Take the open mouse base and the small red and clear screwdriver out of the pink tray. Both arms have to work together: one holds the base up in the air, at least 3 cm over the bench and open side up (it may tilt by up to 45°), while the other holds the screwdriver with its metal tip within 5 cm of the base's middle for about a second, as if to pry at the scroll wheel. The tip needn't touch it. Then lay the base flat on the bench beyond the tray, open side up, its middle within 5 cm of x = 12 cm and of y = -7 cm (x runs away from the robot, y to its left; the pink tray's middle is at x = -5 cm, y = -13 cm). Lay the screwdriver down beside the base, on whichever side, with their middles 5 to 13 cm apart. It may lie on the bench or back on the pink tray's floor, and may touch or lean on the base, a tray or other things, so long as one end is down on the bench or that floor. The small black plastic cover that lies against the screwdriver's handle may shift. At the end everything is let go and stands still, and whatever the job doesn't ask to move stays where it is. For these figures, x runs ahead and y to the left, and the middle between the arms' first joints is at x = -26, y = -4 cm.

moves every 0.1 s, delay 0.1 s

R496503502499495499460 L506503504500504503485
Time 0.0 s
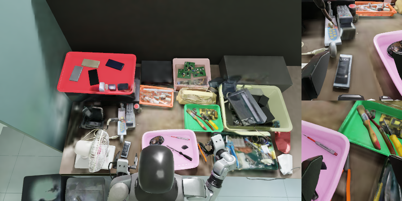C565 R577756315469561573593503537082e567743248 L474760298517531594599497483082e467725213

R491506503498490499460 L512505509500507505485
R484511506496482497461 L522511514498513508492
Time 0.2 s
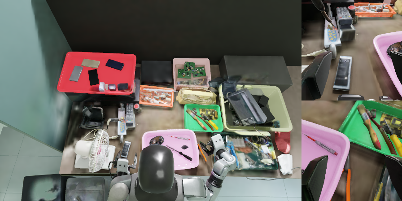C565 R577757316468562572592502539059e568742248 L475759300518530594598499481072e467726214

R478513508496476497480e519487506 L529515516496516510500
R475516509495471495492e523484511 L534517518494519511500
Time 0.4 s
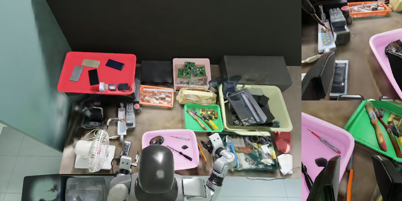C565 R574759317461564566587502549034e570741249 L479761303524531592596504474068e465730216

R470518509494469496500 L537518518491520510500
R470520510495469496500 L539519518487520509500
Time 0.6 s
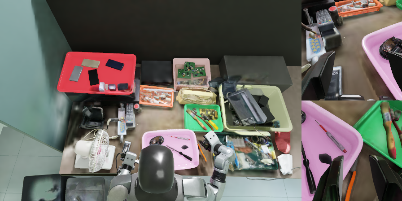C565 R570761318453568556577501564030e574738251 L485763307532534588593509463068e463736221

R471520509495468494500 L539520516484520509500
R474521507496470493500e510486528 L537521514482519509500
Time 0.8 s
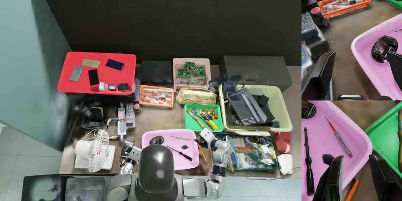C565 R565765321445570545564502577030e576737256 L493765311541540582587511451068e462743229

R477521506497471493500e508485529 L535523510480517509500
R480520505497475495500 L531523508481515507500
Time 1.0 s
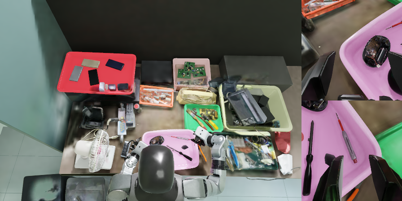C565 R560768322441575532549501587030e577735261 L500767315548549573580511441068e462748240

R480518506498478496500 L527525506481514507500
R486516504499483496500 L522523505484512506500
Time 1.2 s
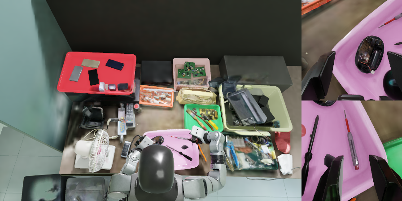C565 R556772323439576522535501594030e577733266 L505770317552558563573508433068e463752251

R489514503500485496500e498492519 L520519504486510504500
R493510503500490497500e501491514 L514515501489508502500
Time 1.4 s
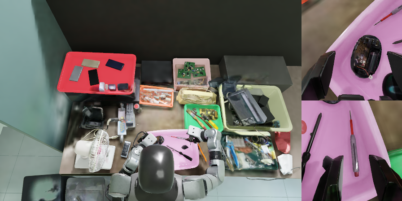C565 R554775323439578514525502597030e576733270 L509773319553564555568505427068e465752258

R495506503500493498500 L510511502492506501500
R496501504 L506506501496503501500
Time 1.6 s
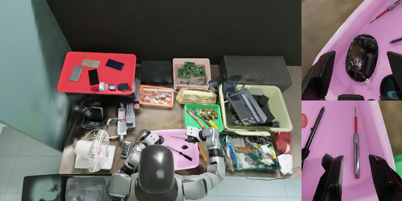C565 R553777323441580509519502598030e577731272 L511776319555568548565502424068e466752262

R499497505 L503502501
R500495506 L502499501
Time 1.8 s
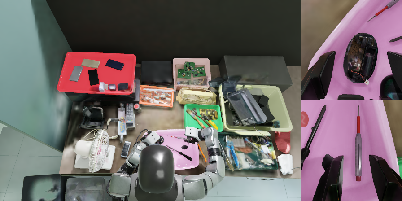C565 R552778323441580508517503599030e576731273 L512777319555570546564500423068e466752264

R500495506 L501498502
R500495506 L501498503
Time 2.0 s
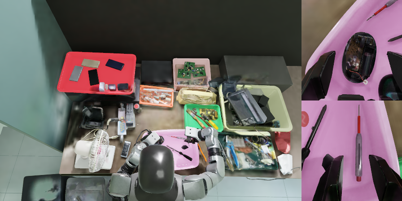C565 R552779323441580507517503599030e576731273 L512777319555570545564500423068e466752263

R499494506 L501498503
R500494506 L502498503
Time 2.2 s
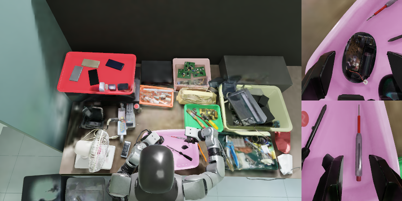C565 R552779323441580507517503599030e576731273 L512777319555570545564500423068e466752264

R500494506 L502497503
R500495506 L502497503
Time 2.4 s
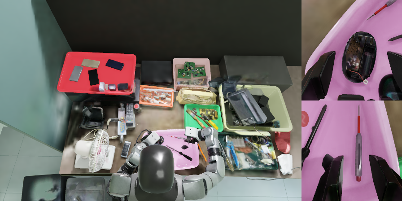C565 R552779323441580507517503599030e576731273 L512778319555570545564500423068e466752264

R500495506 L502497502
R500495506 L502497502
R499494506 L502497502
R499494506 L501497502
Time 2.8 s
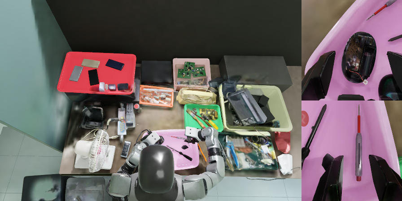C565 R552779323441580507517503599030e576731273 L512778318555570545564500423068e466752264

R500495505 L501497502
R500495505 L501497503
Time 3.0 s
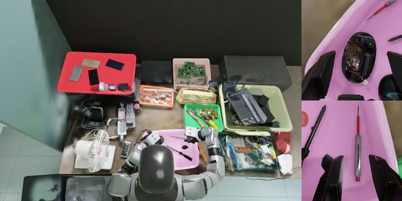C565 R552778323441580508516503599030e576731273 L512777319555570545564500423068e466752264

R500495505 L501497503
R500496504 L501497502
R500496504 L501498501
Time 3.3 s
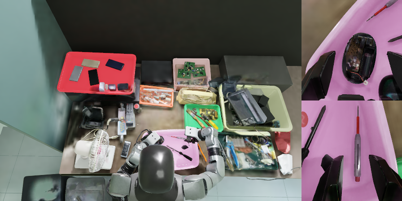C565 R552778323441580508516503599030e576731273 L512777319555570545564500423068e466752264

R500496504 L501498502
R500496504 L501498502
R500496504 L501498502
R500496504 L501498502
R500496504 L501498501
R500496504 L501498502
R501497503 L501498501
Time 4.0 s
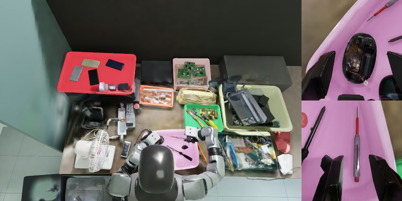C565 R552778323441580508516502599030e576731273 L512777319555570545564500423068e466752264

R501498502 L501498501
R501499501
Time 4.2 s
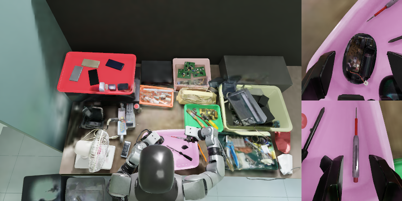C565 R552778324440580509517502599030e576731273 L512777319555570545564500423068e466752264

R501499501
R501499501
R501499501
R501499501
